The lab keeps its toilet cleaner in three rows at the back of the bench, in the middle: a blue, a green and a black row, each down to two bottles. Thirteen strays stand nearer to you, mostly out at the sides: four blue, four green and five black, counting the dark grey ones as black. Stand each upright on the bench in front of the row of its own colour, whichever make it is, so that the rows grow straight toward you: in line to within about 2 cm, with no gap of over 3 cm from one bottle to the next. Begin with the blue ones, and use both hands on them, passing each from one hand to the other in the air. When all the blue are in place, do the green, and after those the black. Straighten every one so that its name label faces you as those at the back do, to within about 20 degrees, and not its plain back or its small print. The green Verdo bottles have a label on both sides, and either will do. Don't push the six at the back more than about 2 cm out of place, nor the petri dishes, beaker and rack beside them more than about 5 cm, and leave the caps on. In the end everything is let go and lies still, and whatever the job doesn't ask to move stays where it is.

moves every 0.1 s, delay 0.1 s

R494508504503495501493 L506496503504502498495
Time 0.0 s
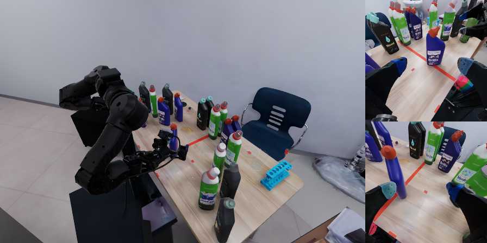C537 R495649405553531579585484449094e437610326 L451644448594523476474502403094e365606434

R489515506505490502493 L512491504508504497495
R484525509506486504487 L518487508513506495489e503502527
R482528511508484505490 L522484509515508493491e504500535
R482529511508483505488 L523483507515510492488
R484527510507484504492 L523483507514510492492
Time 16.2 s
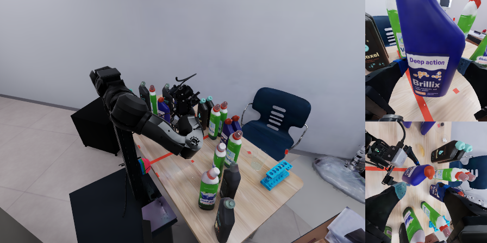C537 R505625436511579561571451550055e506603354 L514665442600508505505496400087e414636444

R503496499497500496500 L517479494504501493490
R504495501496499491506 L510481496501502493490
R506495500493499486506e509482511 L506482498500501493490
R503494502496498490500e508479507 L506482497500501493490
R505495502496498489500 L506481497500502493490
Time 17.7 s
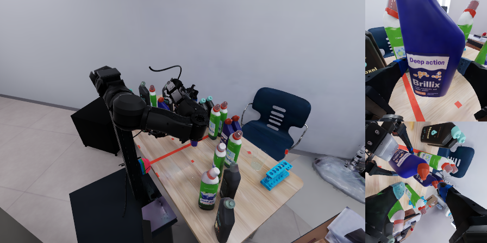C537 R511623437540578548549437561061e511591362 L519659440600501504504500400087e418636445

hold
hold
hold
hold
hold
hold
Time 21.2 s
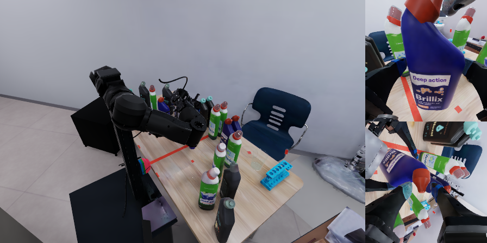C537 R517636441541579547551438560033e509600364 L519657440600498504504500400093e417636446

R503497501 L473505498
L464502500
L463497502
L467491510499499502500
L472486518499498504500
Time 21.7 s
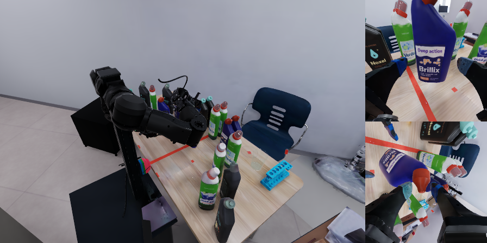C537 R518635442542578547551437559033e509599363 L504658442600503505505499400093e405634448

L478484519500498503500
R501504491500496501490 L478484519500499502500
R502508482500493500490 L476485519499499503500
R504511475499492500490e493503467 L477485521499499503500
R503515470499490500490e489500462 L477484520499500502500
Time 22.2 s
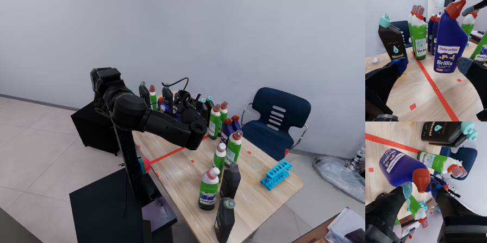C537 R520637436539577550545436563033e507598356 L492652453599509510510499401093e391626455

R502517468500489502490 L477484520500500502500e476479510
R502517465499489502490 L477485520500500502500e477478509
R505515468498491501490 L476485520500500502500
R507512473498493501490 L475485521
R508509478500495501490 L477484519500501500500
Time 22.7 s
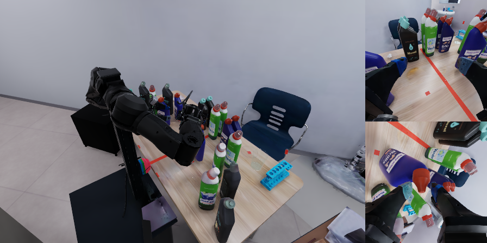C537 R524642422529578556532437571033e502595340 L480645465598513512512499401093e381614462

R508507484500493501490 L477485519
R510505487500491501490 L476485520
R510502491500492501490 L480488517
R513500497501491501490 L490494507
R515499502501489501490e503505506 L497498499
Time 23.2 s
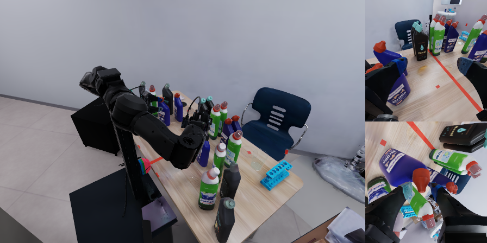C537 R528644416519579559520438576033e501592337 L470639475598514512512500401093e376601468

R522498513501491501490e509510517 L500499497
R526497522502494501490 L501498497
R519497520502497501490 L501498497
R519495521 L501498497
R520498525
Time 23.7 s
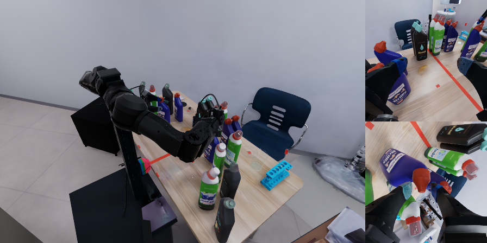C537 R539643423514579560512439578033e505595347 L470639474598513511511499401093e376600468

R523498529
R522498527
R519500522
R515502517e503507524
R508501510e500507513
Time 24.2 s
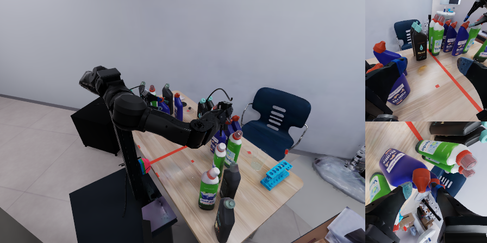C537 R549644434514579559511439579033e509596359 L470639474599513511511499401093e376600468

R502505505503502502490
R497511503502501502490
R496513502
R497510503
R498508504
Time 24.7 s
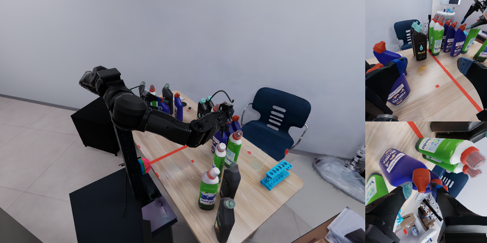C537 R550647435515579559513439578033e509599362 L470639474599513511511499401093e376600468

R497508504
R497509503
R497509502
R496508501
R495508500
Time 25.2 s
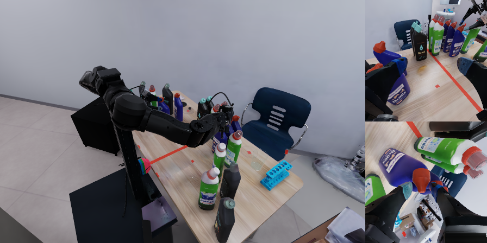C537 R551649436515578561512437577033e509599363 L470639474599513511511499401093e376600468

R495508500
R495508500
R494508500
R494508500
R495507500
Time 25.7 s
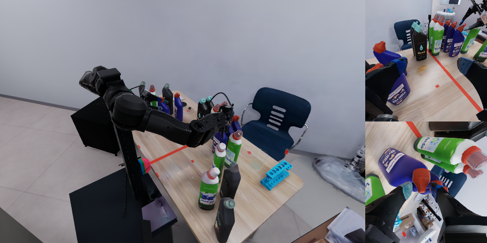C537 R551649436515577562513437576033e509599363 L470639474599513511511499401093e376600468

R495506500
R495506499
R496505499
R496505499
R497505499499500501522
R497506498499500501522
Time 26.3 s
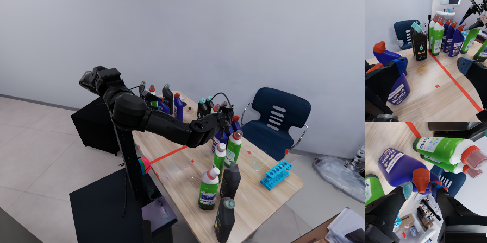C537 R551649436515577562513436576035e509600363 L470639474599513511511499401093e376600468

R497505498499500501519
R499502498
hold
hold
hold
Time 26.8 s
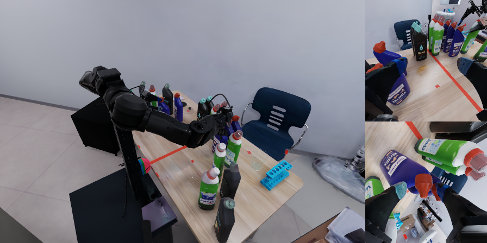C537 R550650436514578562513437576053e509600361 L470639474599513511511499401093e375600468

R499488492 L495501502498495500500
R497478484 L491501503497490499500
R497475480501500502500 L487502504495486498495
R495475484503500503500 L484502504494483497495
R492484491507500508500 L481503505493482497493
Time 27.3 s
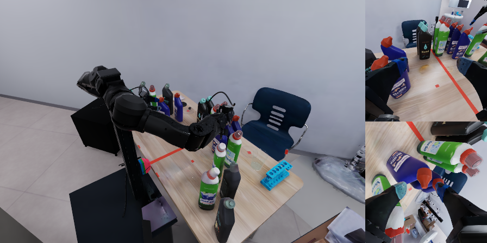C537 R547643430511578562515437576053e508598356 L466639475596511527528493404089e373601464

R489492496509500512500 L479503505493482497495
R485500498509502515505 L478504507493482497493
R483504498508504516505 L477504507493483497495
R478506500507504517508 L475505507493483497494
R474506502507503518506 L473505508493482497500
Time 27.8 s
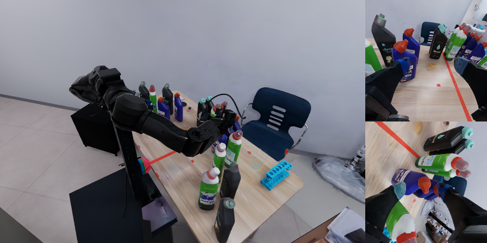C537 R538642430494568573534432565060e506600351 L455641478585510552553479418079e368603454

R472507503506503518508 L471506508492482497492
R471508502505504518506 L469505509493483496494
R470508503504504517507 L466506510494483496490
R469509503504504517505e495502491 L463506511494484495493
R480506502503503511500e499496494 L474506508495489498500
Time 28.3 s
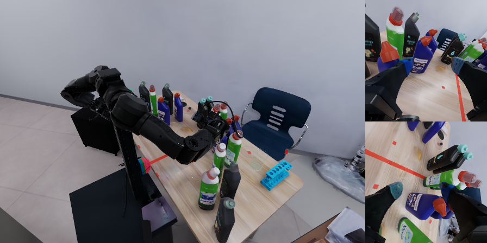C537 R522645433478554581560442555070e503604348 L440642482567511573572464440066e364602444

R480509500501502509500 L475506509496491498500
R477505503504503512500 L470505512495489496500
R478506502503502511500 L472506511496490498500
R476508503503503511508 L479506513497493498500
R471506506505504513508 L482506517497493497500e499501488
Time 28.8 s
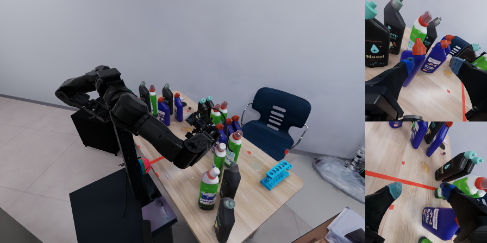C537 R512648434472546585572451550074e501606346 L429644487556513582577456454066e362599439

R475507503504502510505 L486505514498494499500e499503485
R476507503504503510505 L493503506499497500500
R472506506506504513505 L498501501
R472508505504502511500 L499502501
R472508505505502512506 L499502501
